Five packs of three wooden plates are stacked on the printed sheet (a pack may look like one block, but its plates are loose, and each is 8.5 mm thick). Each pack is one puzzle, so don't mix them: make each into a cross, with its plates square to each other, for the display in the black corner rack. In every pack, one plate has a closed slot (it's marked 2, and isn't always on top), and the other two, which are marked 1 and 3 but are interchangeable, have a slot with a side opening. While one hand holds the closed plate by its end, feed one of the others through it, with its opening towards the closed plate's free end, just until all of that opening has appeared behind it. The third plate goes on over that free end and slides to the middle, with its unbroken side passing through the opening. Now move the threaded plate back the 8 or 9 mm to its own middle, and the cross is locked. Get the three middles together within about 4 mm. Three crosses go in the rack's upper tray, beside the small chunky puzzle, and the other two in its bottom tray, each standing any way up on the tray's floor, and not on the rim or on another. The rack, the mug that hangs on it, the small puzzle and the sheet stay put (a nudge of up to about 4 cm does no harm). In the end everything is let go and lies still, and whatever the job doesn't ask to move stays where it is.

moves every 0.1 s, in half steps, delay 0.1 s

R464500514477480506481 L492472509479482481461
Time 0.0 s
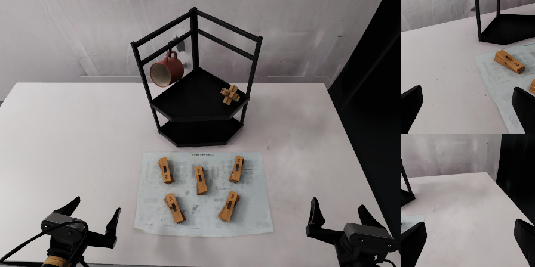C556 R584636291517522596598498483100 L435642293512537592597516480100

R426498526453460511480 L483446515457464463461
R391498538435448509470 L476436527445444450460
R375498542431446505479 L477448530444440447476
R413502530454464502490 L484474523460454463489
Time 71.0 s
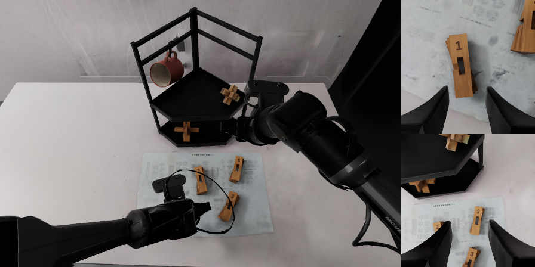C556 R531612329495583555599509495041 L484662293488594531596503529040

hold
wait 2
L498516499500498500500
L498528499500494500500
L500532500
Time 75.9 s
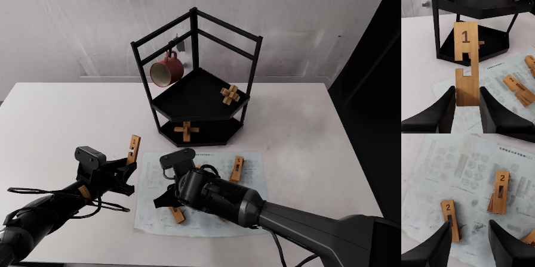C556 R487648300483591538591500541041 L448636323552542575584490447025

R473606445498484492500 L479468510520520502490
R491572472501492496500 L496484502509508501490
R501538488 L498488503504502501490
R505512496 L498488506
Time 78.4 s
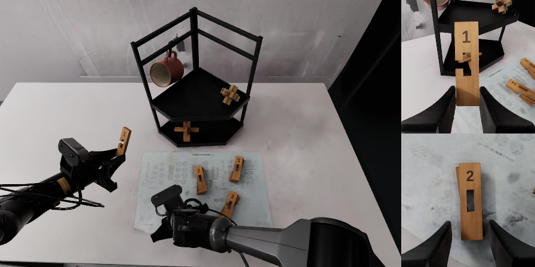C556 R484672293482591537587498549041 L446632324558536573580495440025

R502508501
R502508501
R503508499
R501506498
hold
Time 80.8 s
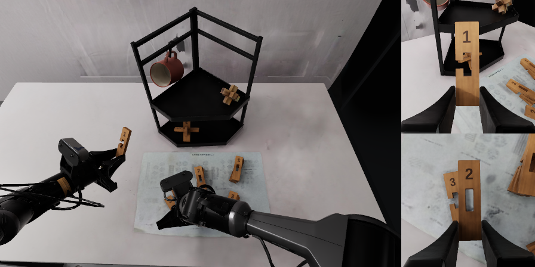C556 R494657297479595523592511539024 L447632324559536572579495438025

R588380524453522560490 L629542448490544500490
R581378520462518569490 L635550443486548503490
R577374522480520581490 L632556440485550504490
R575368528494522589490 L630558439484550506490
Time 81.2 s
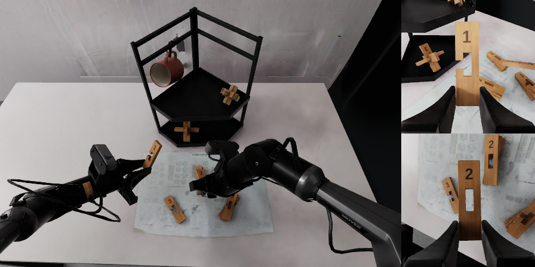C556 R509638303449586508585549517024 L470638314577539551558492419025

R546404518502516564490 L626552441485548507490
R515442506505504535490 L623544449489546509490
R496472495503498514490 L588522476494530508490
R496484492500498507490 L556504497497514505490
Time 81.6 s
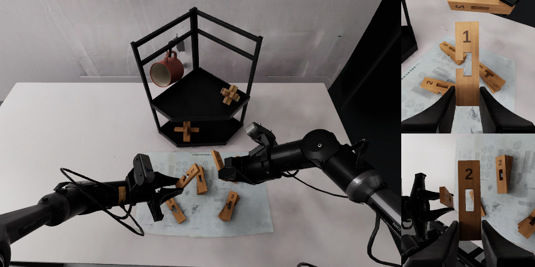C556 R515628307430570514571569511024 L490644304586544525533488406025

R496486492501498506490 L533492508
R496486492501498506490 L528488512
R496488495 L519494508
R498492499 L509498508
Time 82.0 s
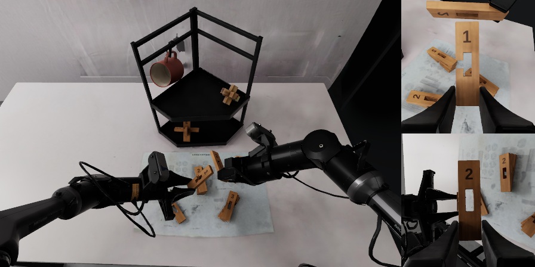C556 R515627306429569513570570512024 L495642305586545523532487406025

L501502506
L501502506
L499502504
L499502504
L501502503
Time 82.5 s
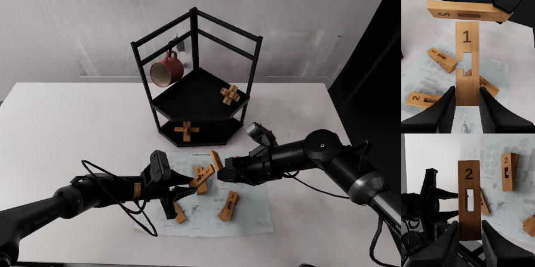C556 R515627306428568513570571512024 L495642306586545524533487406025

hold
hold
hold
hold
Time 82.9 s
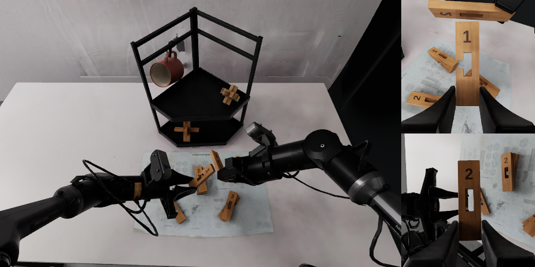C556 R515627306428568513570571512024 L495643306586546524533487407025

L505498503
L511496505501502498490
L513496506
L511496505
L511496505
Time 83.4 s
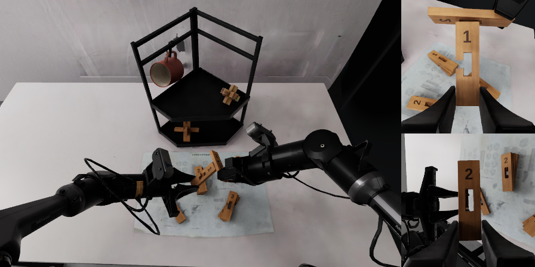C556 R515627306428568513570571512024 L497641307586545524532488406025

L508498503
L504500501
hold
hold
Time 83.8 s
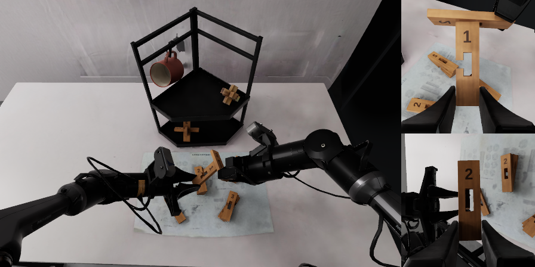C556 R515627306428568514570571512024 L498641307586545524533488406025

hold
L506500502
L510500502
L512502501
L510502500
L508502496
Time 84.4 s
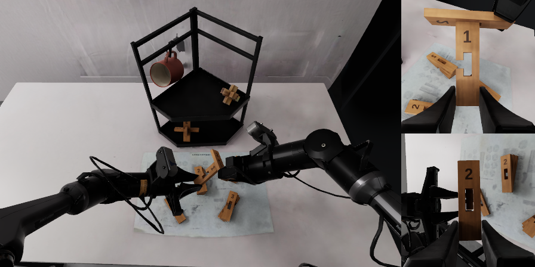C556 R515626306428568514570571511024 L499641308586545524532487406025

L507500490
R498502496 L507500490
R498502496 L504500491
R496500495 L502500490
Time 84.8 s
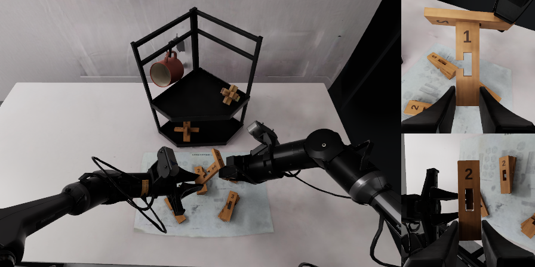C556 R516627307429568515570571511024 L500642308586545525534487407025

R496500495 L502500490
R496500495 L502500490
R498500496 L502500490
R498500496 L502500490
R498500496 L503500492
L503500492
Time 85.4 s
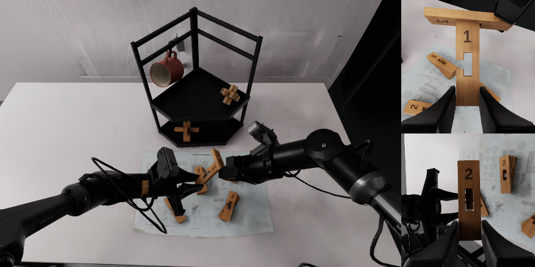C556 R516627307429569514570571512024 L499642307586545525534486407024

L503500495
L503498495
L503498495
L503498495
L503498495
L501496496
L501496496
L501496496
L503494492
L502494490
L504494491
L503496492
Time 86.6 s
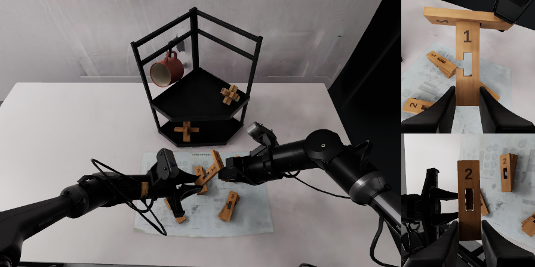C556 R515627306428569513570571512024 L499642306585546525534487407024

R502500504 L502496497
R501500506 L502496497
R501500506 L502498497
R501500506 L502498497
R502500504 L502498497
R502500504 L502498497
R502500504 L502498497
L501498498
L501498498
L501498498
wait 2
L498498503501504503490
L496498509503508507490
L494496513503508507490
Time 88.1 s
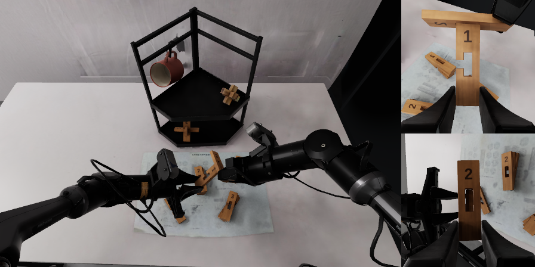C556 R515626305428568513569571512024 L499641306586546523532488406024

L499494512502504504490
L505490511
L506492509
L509490508
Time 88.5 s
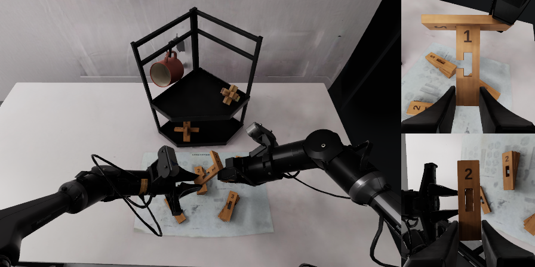C556 R515626305428568512569571512024 L499640307585548521529491405024

L510488510
L512486511
L514486512
L515484510
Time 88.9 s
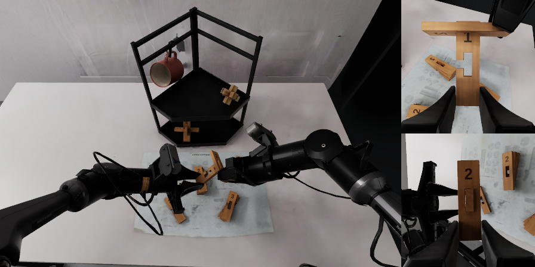C556 R515626305428568513569571512024 L500639308585548521529490405024

L513484509
L513484509
L516482509
L516482509
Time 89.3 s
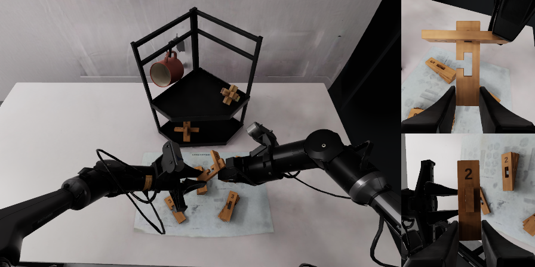C556 R515626306428568513569571512024 L502638309585548521529490405024

L514482507
L515480506
L515480506
L518478505
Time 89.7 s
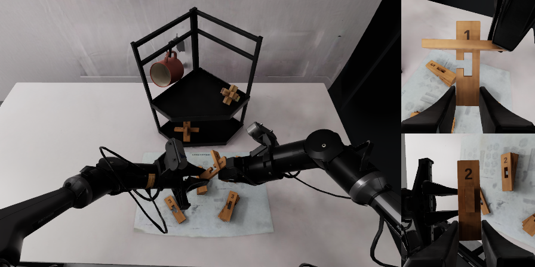C556 R515627306428568513570571512024 L504636309585549521530490405024

L518478505
L517478507
L516478509
L518478510499500497490
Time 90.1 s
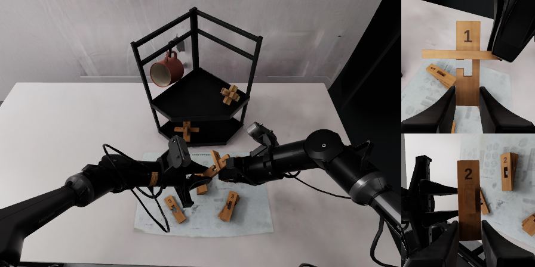C556 R515627306428568513570571512024 L505635310585549522529491405024

L515480513499500497490
L512484511
L509490508
L507492507
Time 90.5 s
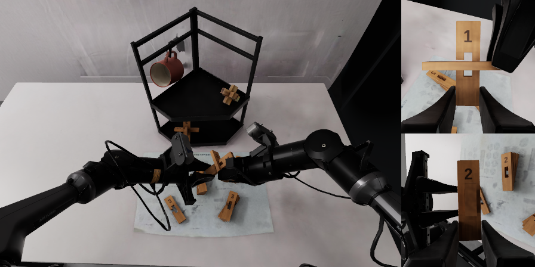C556 R515626305428568513569571512024 L507633311585549521528492404024

L507492507
L507492507
L507492507
L507492505
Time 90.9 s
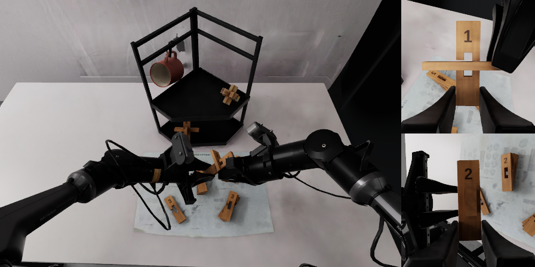C556 R515626306428568514570571512024 L507633311585549521528492404024

L505492503
L503494502
R498500496 L503494502
R498500496 L500496500
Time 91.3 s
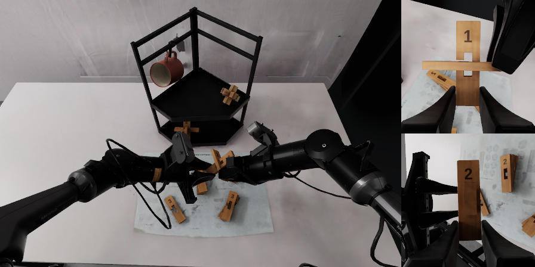C556 R516626306428568514570571512024 L507633311585549521529491405024

R498500496 L498498499502500501490
R498500496 L497502498
L492506497
L491508496
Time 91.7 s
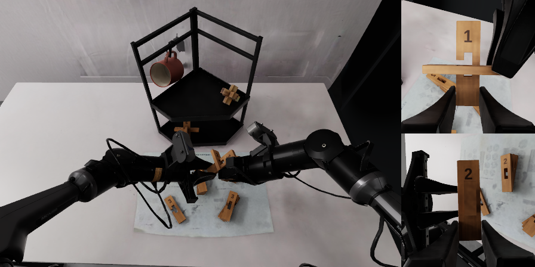C556 R515626306428568514570571512024 L508632311585548521528491405024

L491508496
L491508496
L491508496
L491508496
L492508497
L493508500
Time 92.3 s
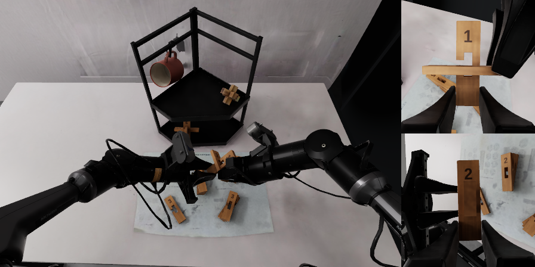C556 R515627306428568513569571512024 L508632311585548521528491404024

L494506501
L494506501
L494506501
L496506502
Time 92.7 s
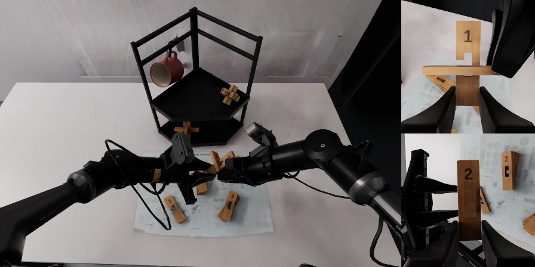C556 R515627305428568512569571512024 L507632311585548521528491404024

L496504502
L498504503
L498504503
L498504503
L498504503
L499504502
L498502503
L499502502
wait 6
L501500503
L503498502
L503498502
L503498502
hold
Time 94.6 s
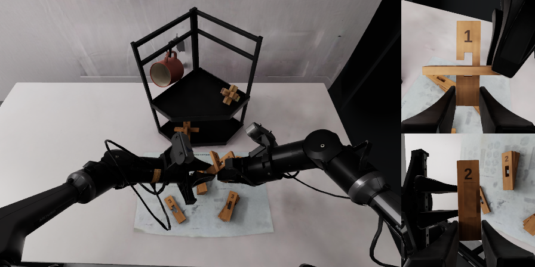C556 R515627305428568512569571512024 L507632311585548521528491404024

hold
hold
hold
hold
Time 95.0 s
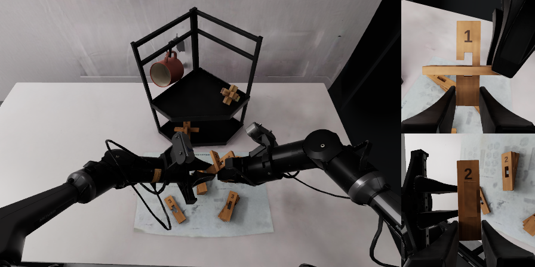C556 R515627305428568513570571512024 L507632311585549521528492404024

hold
L502496501
L504496501
L504496501
L504496501
L503496499
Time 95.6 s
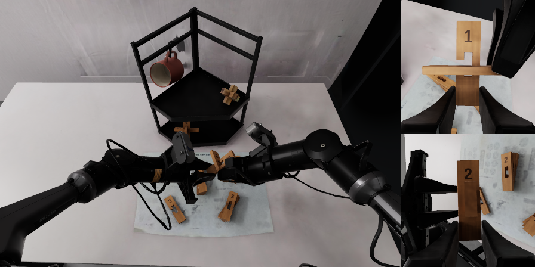C556 R515627306428568513570571512024 L507632311585549521529492405024

L503496499
L503496499
L503496499
L503496499
L502496501
L502496501
L503496499
hold
L503496499
L504496501
L504496501
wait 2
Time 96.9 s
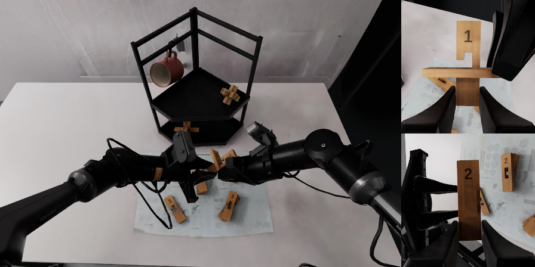C556 R515626306428568513569571512024 L508632312585549521528492404024

hold
hold
L501500498499500502517
L501500498499500502517
L498500499500498500511
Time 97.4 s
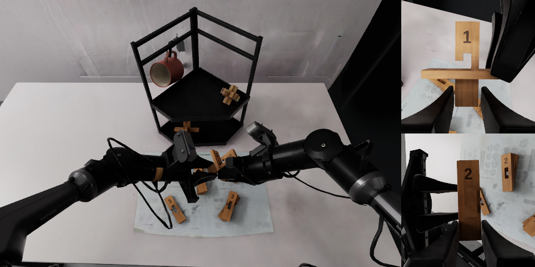C556 R515626306428568513569571512024 L509631311585548520527492404039

L494504505
L493504507
L493504507
L494504505
L495504504
L490498500
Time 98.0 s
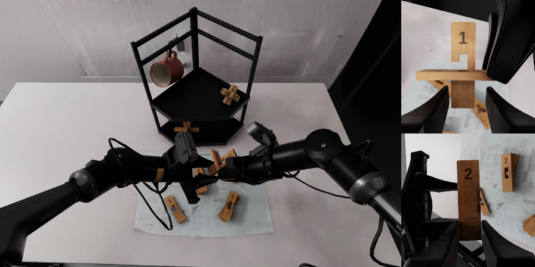C556 R515626306428568513569571512024 L509632311585549520528491404040

L484492499
L459496489498488499500
L437506478496478499500
R507514500524498483490 L441524476483452500500
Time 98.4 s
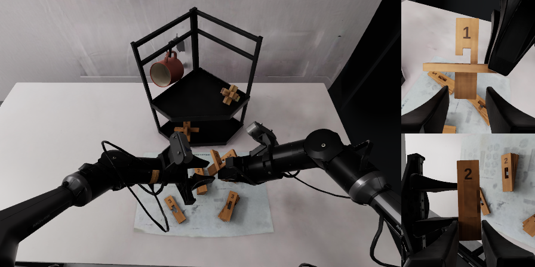C556 R515626306428568513569571512024 L505631310584549524532491406040

R514526500549496468490 L457534485474430499500
R520520509572494460490 L463542497464414502500
R525510520581494461490 L461548504461408504500
R528494534586494465490 L458552500454410510500
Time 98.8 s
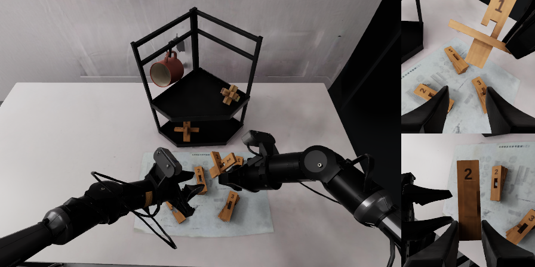C556 R517629305439573533579550535024 L497638307567557548569479430040

R529484539588494468490 L461554490450412512500
R530476545590492472490 L459554479447414517500
R527468545590490475490 L462552474447416519500
R520464538590484480490 L464552468447420524500
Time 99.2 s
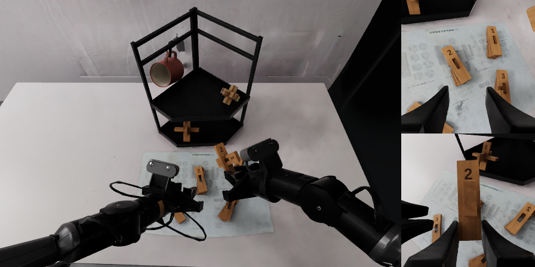C556 R521627311448559561582515555024 L490647304534576555594474478040

R512460528591480481490 L465550466447420527500
R501456513590472482490 L473548462448422529500
R492450502591466485490 L478548458448422529500
R481450489586460489490 L485568458456438525500
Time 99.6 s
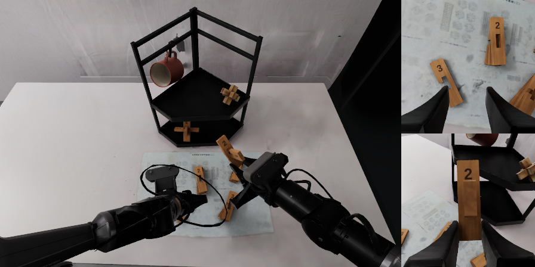C556 R523623314444532576573476564024 L486655298500593537596490527040

R479450481582458491490 L490586462466454520500
R482464473572454494490 L496564478482474512500
R485480465562452495490 L502532494494486505500
R486494471537464496490 L509508504
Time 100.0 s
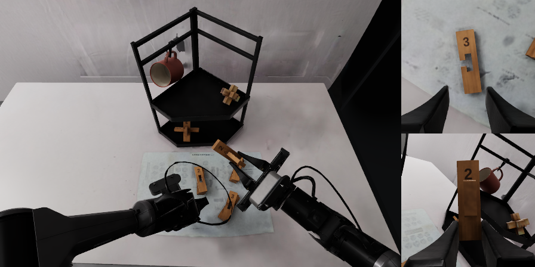C556 R522617313430506571559448562024 L483665292484597521589505545040

R487498476517478500490 L510502507
R492500490504490501490 L508500506
R498504496 L507500505
R498506496 L507500505
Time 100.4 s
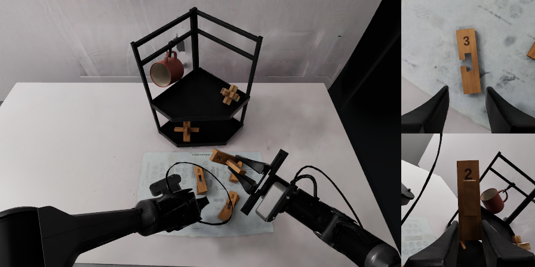C556 R520615310422498563551440561024 L484666293484597521588504547040

R497506498 L505500503
R497506498
R498504499
hold
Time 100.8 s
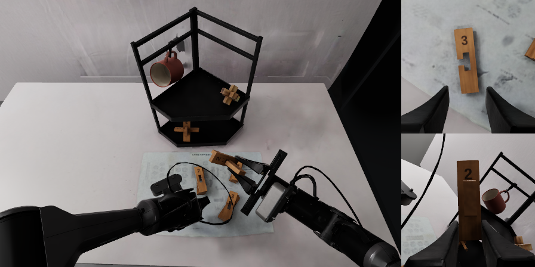C556 R520616310421498562550440562024 L484666293484597521588504547040

hold
hold
L501516503
L502530504
